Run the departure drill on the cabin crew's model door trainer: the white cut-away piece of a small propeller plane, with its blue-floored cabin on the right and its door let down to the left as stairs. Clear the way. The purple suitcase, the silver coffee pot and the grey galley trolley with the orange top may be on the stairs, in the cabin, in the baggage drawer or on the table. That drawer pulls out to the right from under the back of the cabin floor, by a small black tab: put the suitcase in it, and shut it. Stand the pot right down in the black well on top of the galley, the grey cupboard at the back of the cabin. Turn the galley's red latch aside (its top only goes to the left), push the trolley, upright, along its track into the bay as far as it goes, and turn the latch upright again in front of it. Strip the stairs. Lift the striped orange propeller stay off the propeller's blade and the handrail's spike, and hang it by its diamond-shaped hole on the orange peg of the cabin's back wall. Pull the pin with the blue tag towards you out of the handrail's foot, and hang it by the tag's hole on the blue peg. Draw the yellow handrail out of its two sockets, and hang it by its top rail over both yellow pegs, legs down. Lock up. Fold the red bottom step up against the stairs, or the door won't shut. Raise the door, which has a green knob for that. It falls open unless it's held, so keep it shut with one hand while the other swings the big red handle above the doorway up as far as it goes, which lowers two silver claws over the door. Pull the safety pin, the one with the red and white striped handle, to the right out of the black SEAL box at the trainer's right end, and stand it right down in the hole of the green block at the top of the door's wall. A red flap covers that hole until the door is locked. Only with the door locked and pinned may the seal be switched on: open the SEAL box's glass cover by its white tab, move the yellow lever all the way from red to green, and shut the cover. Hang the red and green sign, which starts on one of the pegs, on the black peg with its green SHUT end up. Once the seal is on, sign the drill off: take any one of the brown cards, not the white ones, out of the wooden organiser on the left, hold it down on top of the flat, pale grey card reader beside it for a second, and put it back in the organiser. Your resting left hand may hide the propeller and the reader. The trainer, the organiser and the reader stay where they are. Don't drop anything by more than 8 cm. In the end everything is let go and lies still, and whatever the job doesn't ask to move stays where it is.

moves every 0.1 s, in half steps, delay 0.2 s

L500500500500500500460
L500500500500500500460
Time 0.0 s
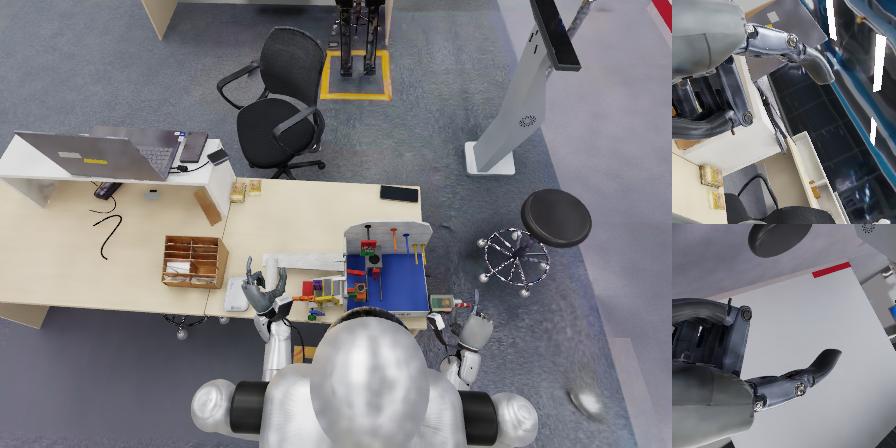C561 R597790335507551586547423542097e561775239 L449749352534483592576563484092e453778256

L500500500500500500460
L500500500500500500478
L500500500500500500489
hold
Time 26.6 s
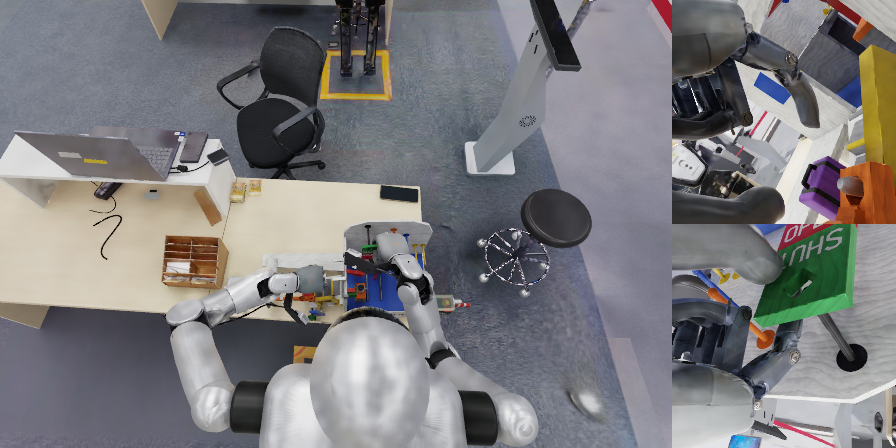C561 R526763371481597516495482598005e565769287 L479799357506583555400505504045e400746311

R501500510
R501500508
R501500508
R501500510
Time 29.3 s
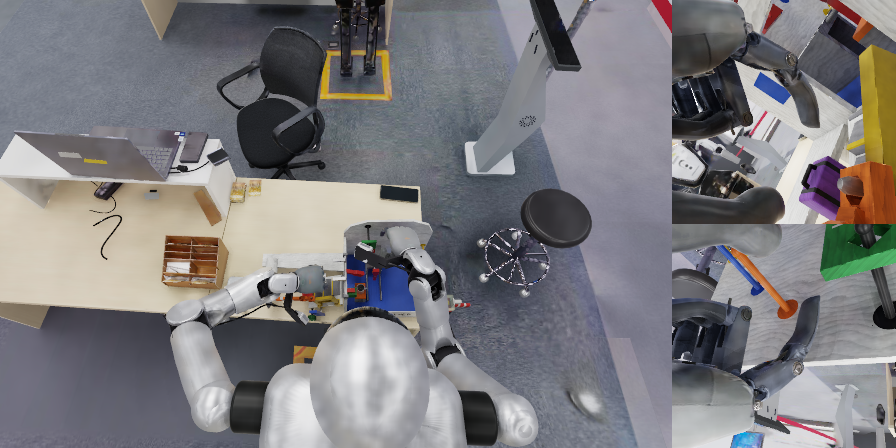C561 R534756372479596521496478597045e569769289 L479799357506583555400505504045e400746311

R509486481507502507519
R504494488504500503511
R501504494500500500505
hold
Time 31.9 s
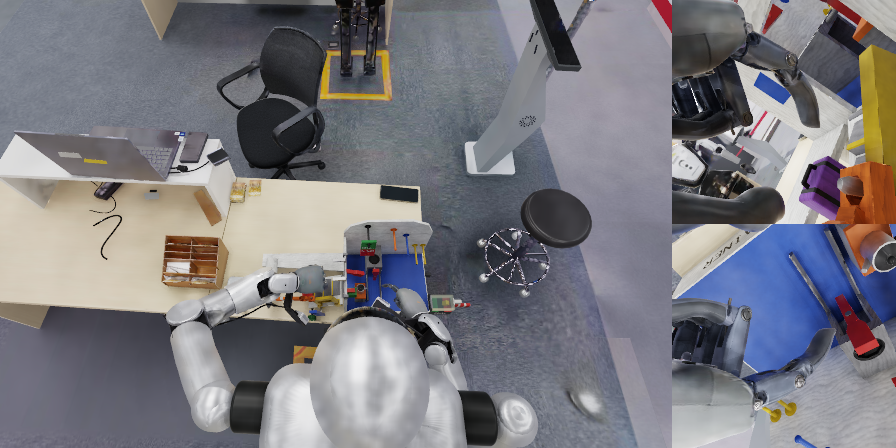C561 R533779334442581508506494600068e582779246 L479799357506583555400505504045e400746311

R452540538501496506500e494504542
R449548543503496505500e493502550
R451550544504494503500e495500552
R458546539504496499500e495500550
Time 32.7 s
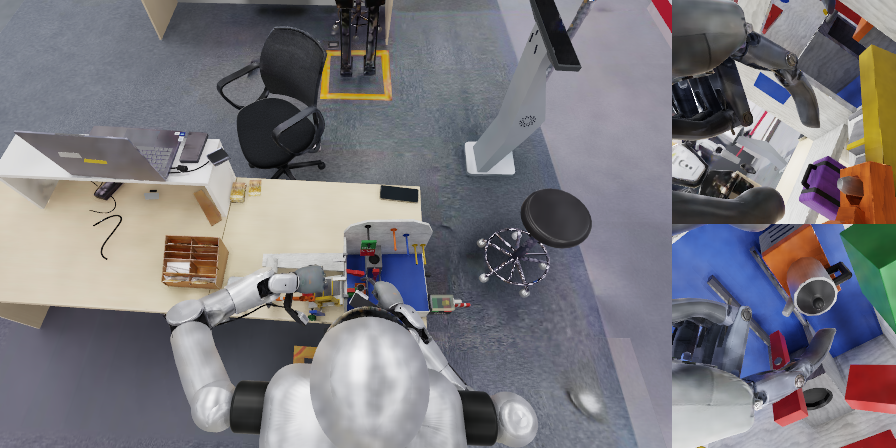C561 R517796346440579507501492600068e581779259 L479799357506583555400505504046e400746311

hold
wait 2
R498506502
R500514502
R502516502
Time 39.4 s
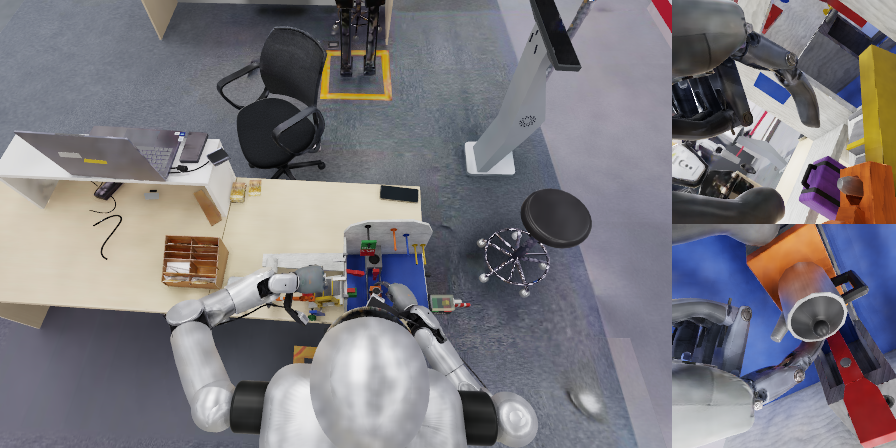C561 R530803345440579506498491600053e591779258 L479799357506583555400505504046e400746311

R498508500
R498510500
R500500500
R500500500500500500490
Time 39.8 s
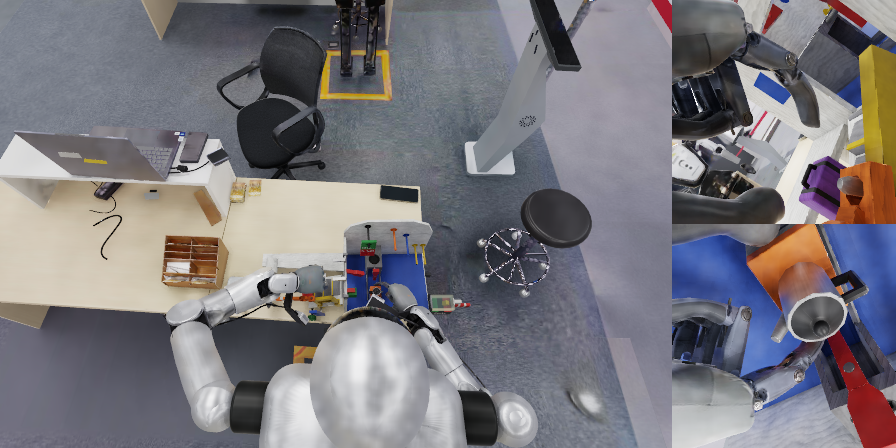C561 R530803346439579507498490599053e590779258 L479799357506583555400505504046e400746311

hold
hold
hold
hold
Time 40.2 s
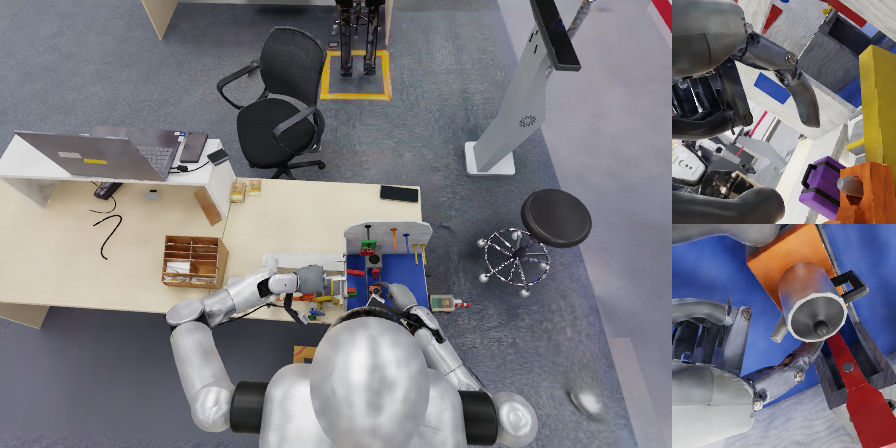C561 R530803346439579507498490599053e590779258 L479799357506583555400505504046e400746311

R500500500500500500521
R500500500500500500521
R500500500500500500518
R500500500500500500505
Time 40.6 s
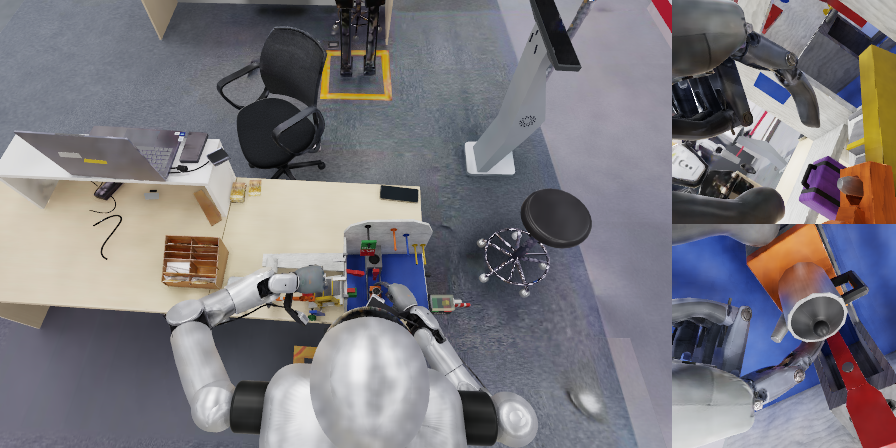C561 R530803346439579507498490599063e590779258 L479799357506583555400505504046e400746311

hold
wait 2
R517480496
R533460495
R538452501505502497484
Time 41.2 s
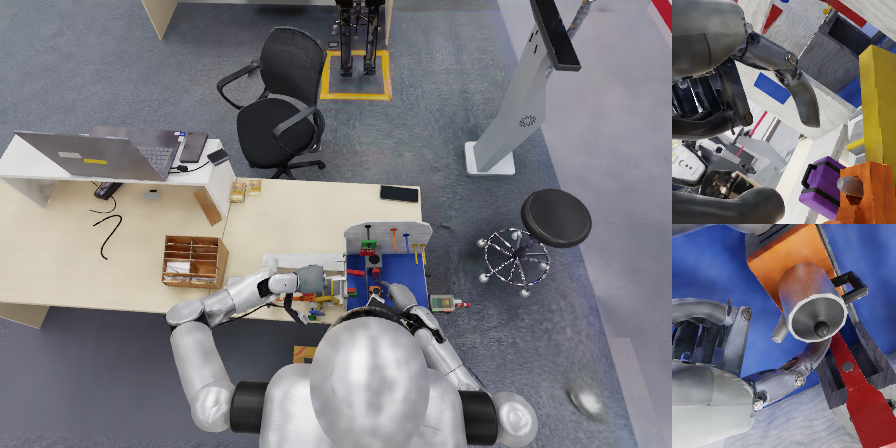C561 R532801345438579507498490600065e592779257 L479799357506583555400505504046e400746311

R531456508507502493484
R522460513509502493474
R518464517509502493484
R516466518509500493477
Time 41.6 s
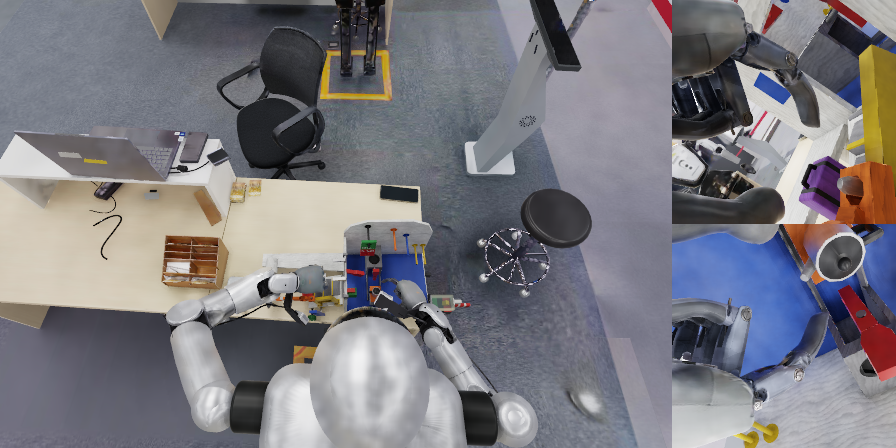C561 R537792347442580511499486599038e596778257 L479799357506583555400505504046e400746311

R513466520509500493484
R515466522509502493476
R513464520509502493484
R508478513506502497500
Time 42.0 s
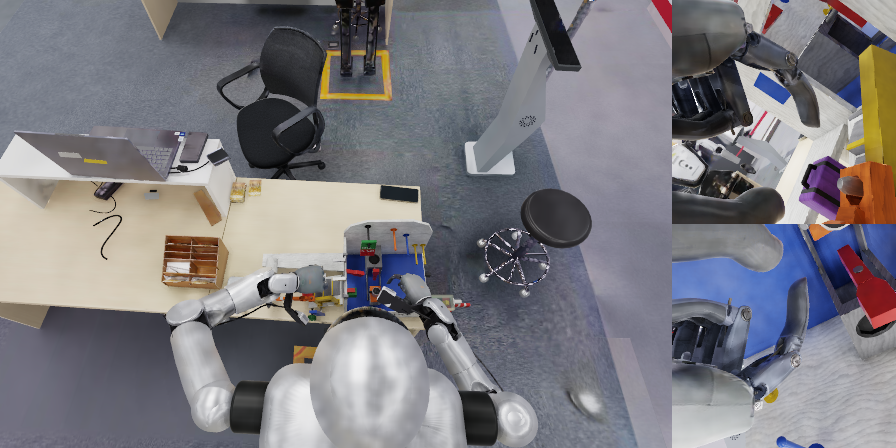C561 R540787350445582515499481598002e597778259 L479799357506583555400505504046e400746311

R503490505
hold
hold
hold
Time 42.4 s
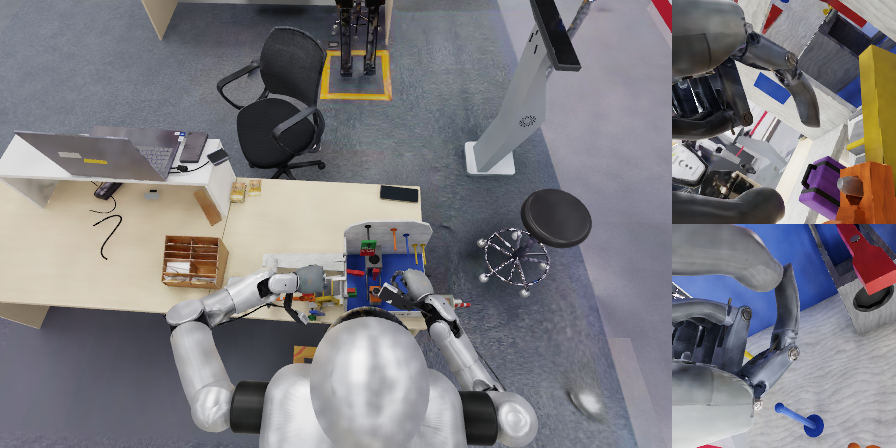C561 R541784352446582518500478598000e596777263 L479799357506583555400505504046e400746311

R493506523499502492500e485500524
R473516563495504475500e453498564
R462510571496504473500e441496577
R470490544499502490500e463496547
R486490514
R496498501
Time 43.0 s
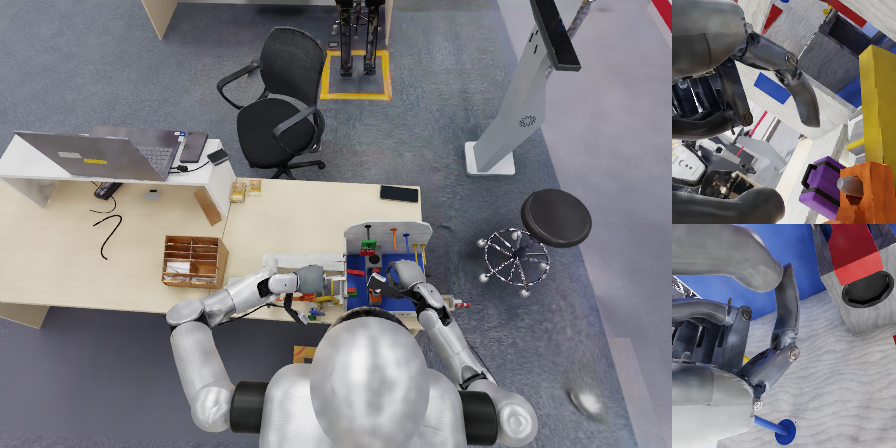C561 R536787362459590517500481598000e591777270 L479799357506583555400505504046e400746311

hold
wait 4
R488498500
R476496499
R470494500500498500500
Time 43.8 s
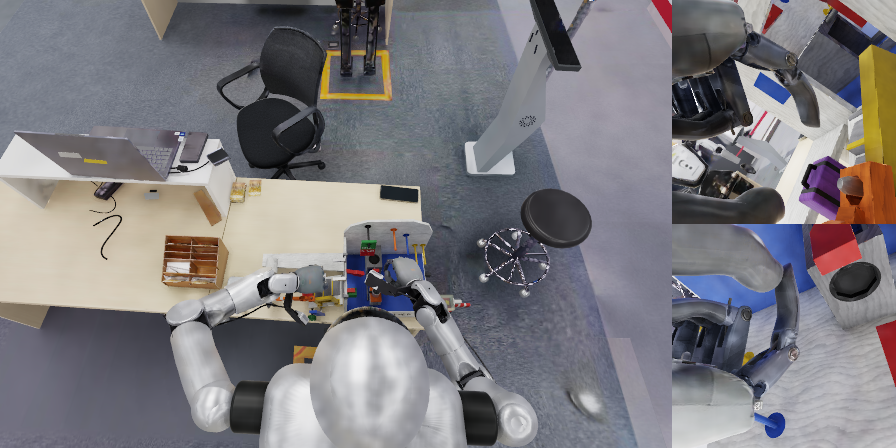C561 R535787362459590517500482598000e589777272 L479799357506583555400505504046e400746311

R482496499
R484496500502496500500e470504496
R478498499e464504495
R470498496498496502500
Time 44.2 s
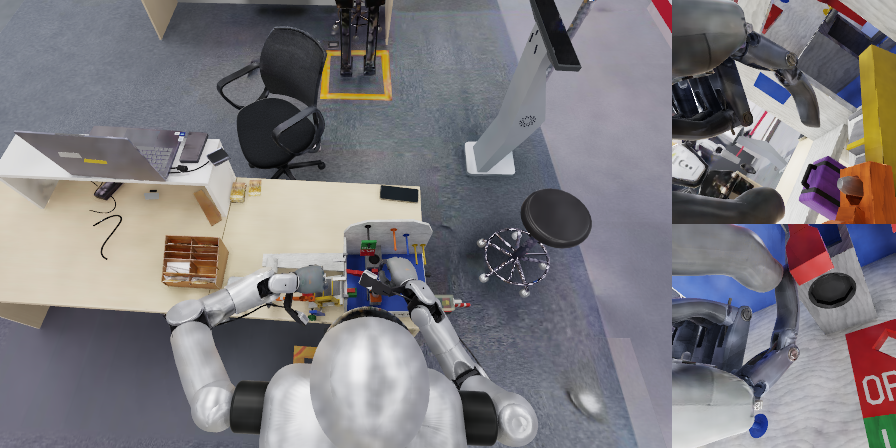C561 R531785362460590517498480598000e586777273 L479799357506583555400505504046e400746311

R476500497
R482502499500496500500
R484504500
R486504500
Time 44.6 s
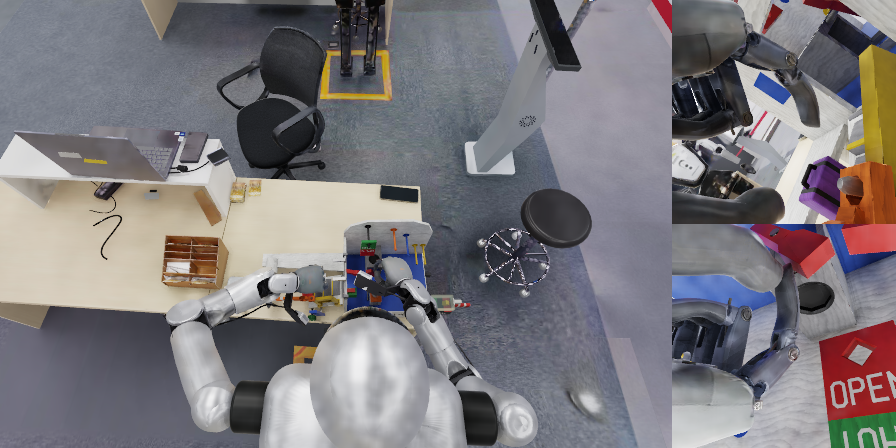C561 R526786361459590515495482598000e581777273 L479799357506583555400505504046e400746311

R486504500500498500500e482500499
R486504500
R486506500498498502500
R490506499
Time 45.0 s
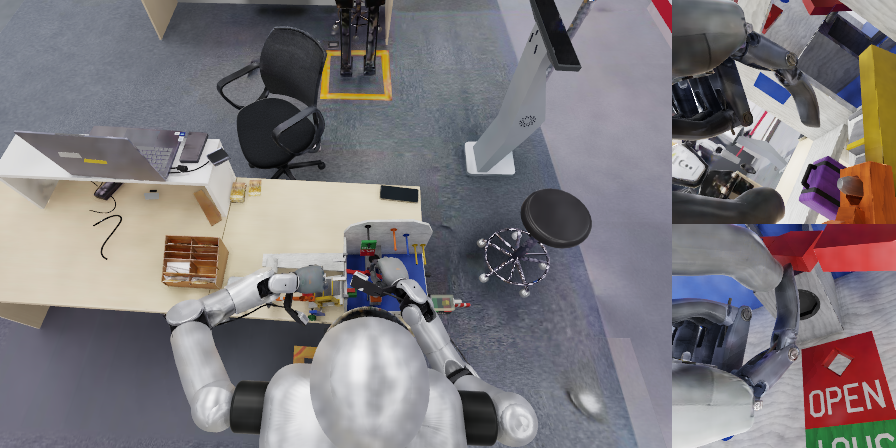C561 R524786362459590515494481598000e580777273 L479799357506583555400505504046e400746311

R494506499500498500500
R494506499
R494506501
R494506501500498500500
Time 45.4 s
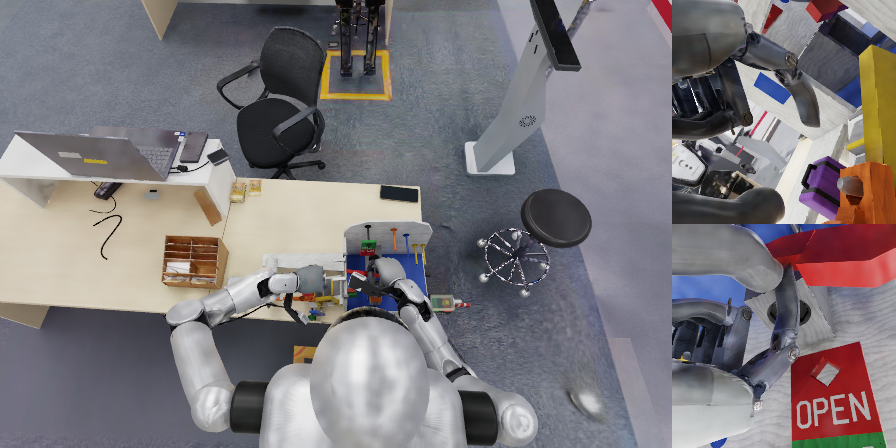C561 R522788362458590513493482598000e579777273 L479799357506583555400505504046e400746311

R494506501
R494508501
R494508499500498498500
R494506499
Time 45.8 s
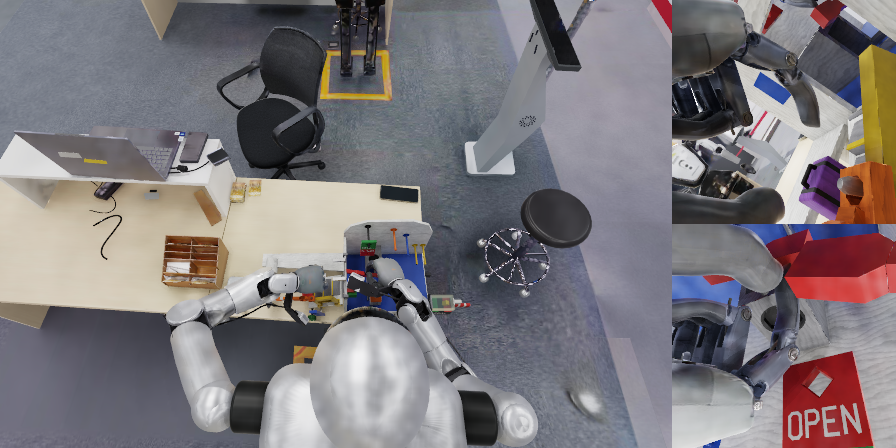C561 R521789362458590513492482598000e578777274 L479799357506583555400505504046e400746311

R494506501
R494506501500498500500
R496504499
R500500500
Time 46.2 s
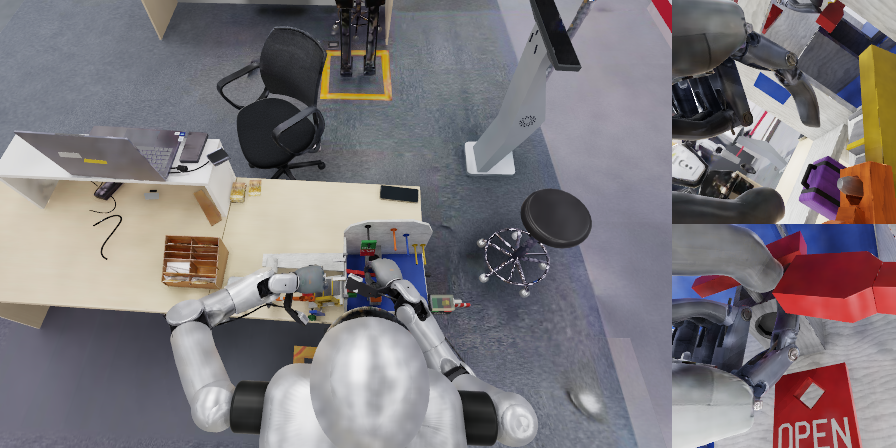C561 R520791362459590512491482598000e578777274 L479799357506583555400505504046e400746311

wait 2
R502482500
R502466500
R512456488504500517515
R522456471507500533515
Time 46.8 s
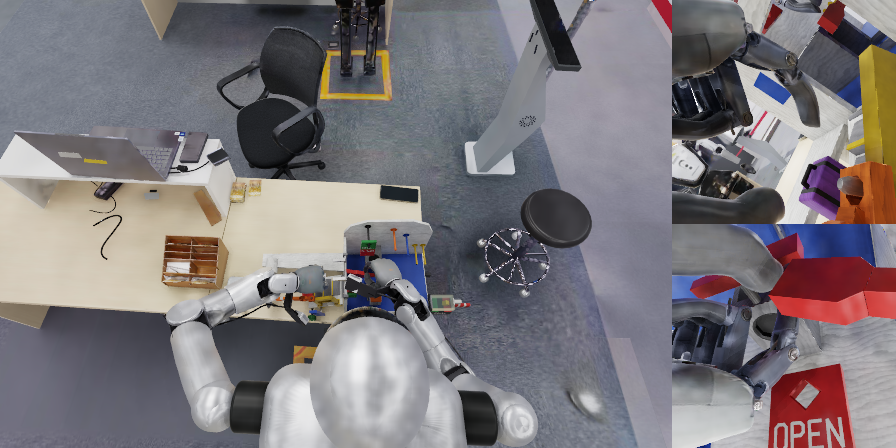C561 R520788361459590512490483598000e578777273 L479799357506583555400505504046e400746311

R532468460507502537527
R532472456505502537519
R530470456503502537525
R530472458503500535518
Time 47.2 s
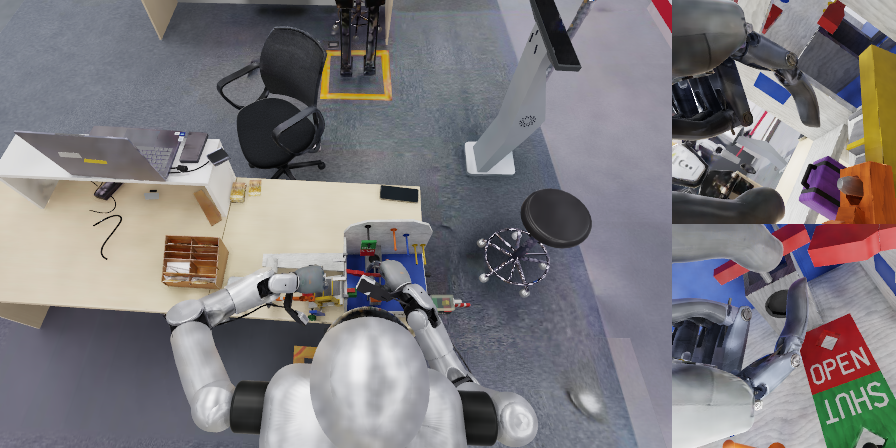C561 R525777354434573517497474597028e581779264 L479799357506583555400505504046e400746311

R518486472501500520511e517502468
R508502489
R502504498
hold
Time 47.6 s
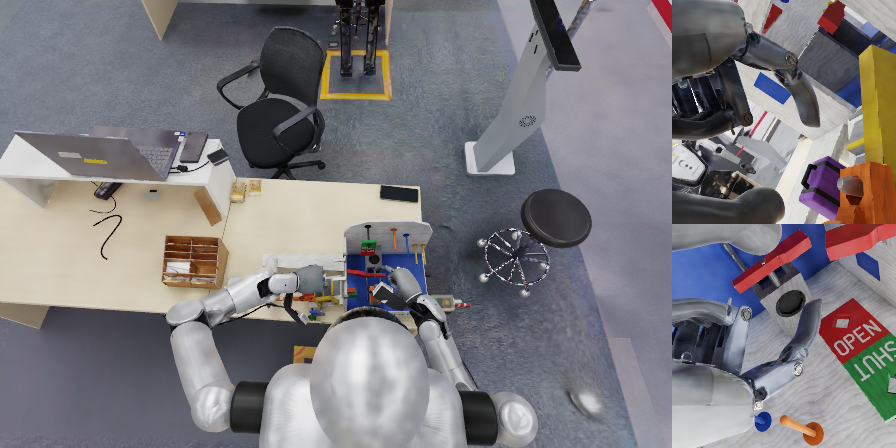C561 R528774350425564518500473596040e583780258 L479799357506583555400505504046e400746311

hold
R515532492487510504500e513500482
R546596472458530514500e535498452
R556624459445534515500e540496443
R533580468469516504500e525498467
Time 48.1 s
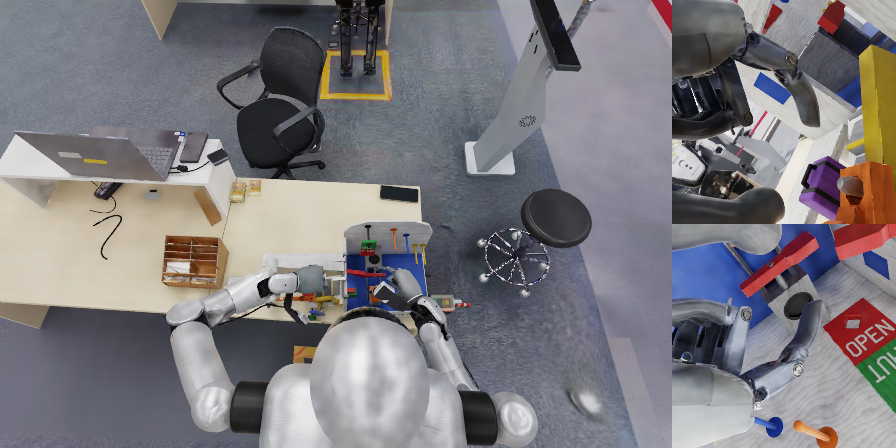C561 R533784348423561517515491599040e586779255 L479799357506583555400505504046e400746311

R508522489492502499500
hold
hold
hold
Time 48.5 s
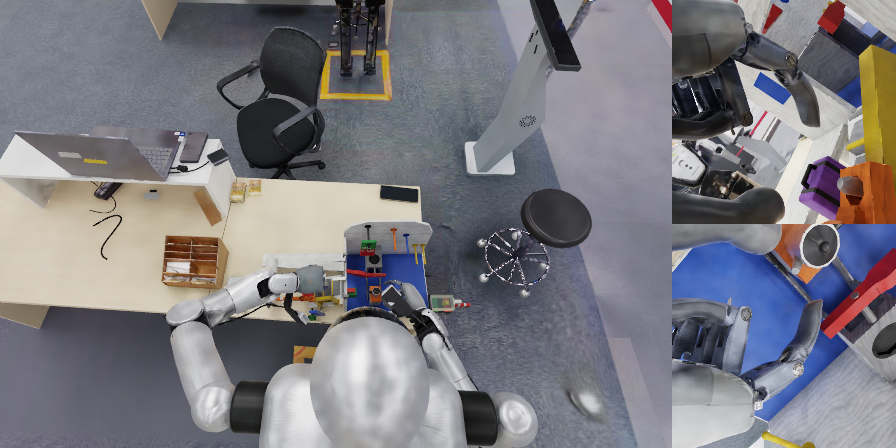C561 R536791345423562515519500598040e589779251 L479799357506583555400505504046e400746311

hold
R496504501
R492510503
R490514503502498500500
R490510503
R490510503
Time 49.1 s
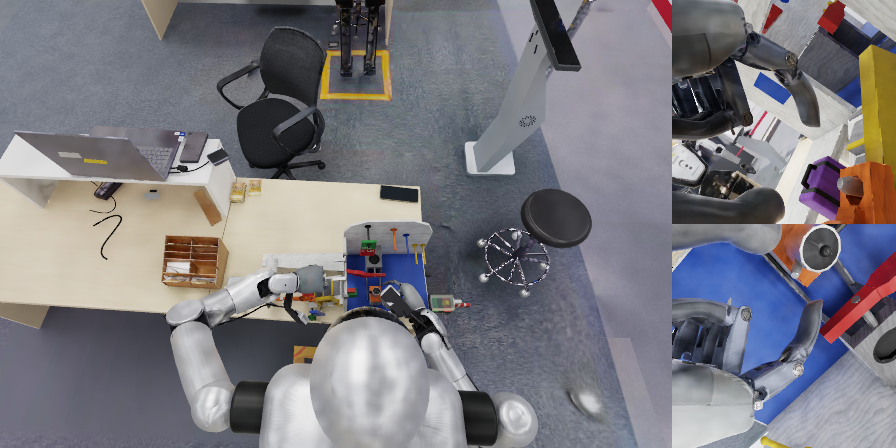C561 R534792345423562514518499598040e589779251 L479799357506583555400505504046e400746311

R490508503
R494506503
R494504503
R492504503
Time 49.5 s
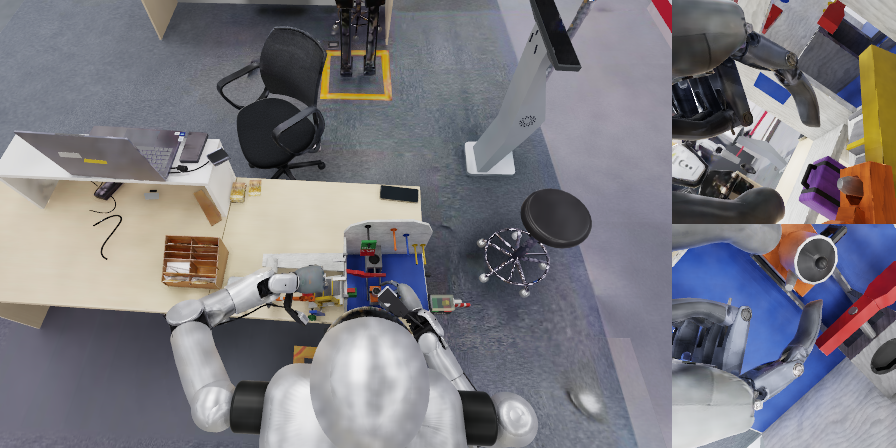C561 R533794346423562514518499598040e588779252 L479799357506583555400505504046e400746311

R490504501
R490504503
R490504503
R490502503
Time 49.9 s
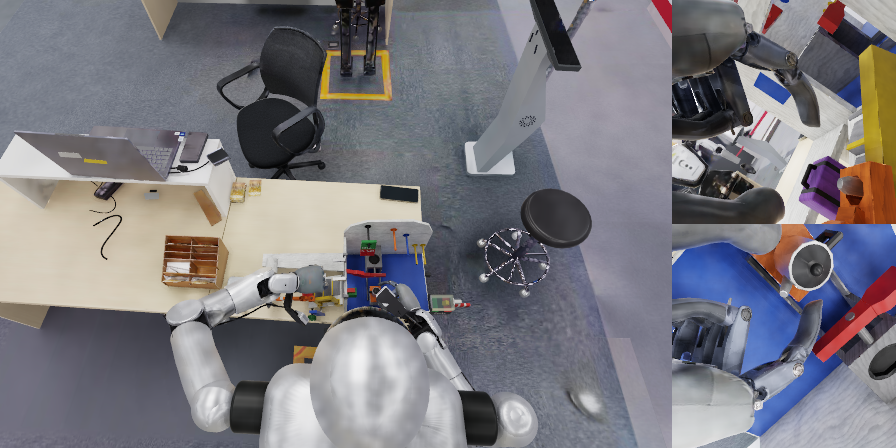C561 R531795346423562514518499598040e587779252 L479799357506583555400505504046e400746311

R490502503
R490504503
R492504501
R496500501500500498487
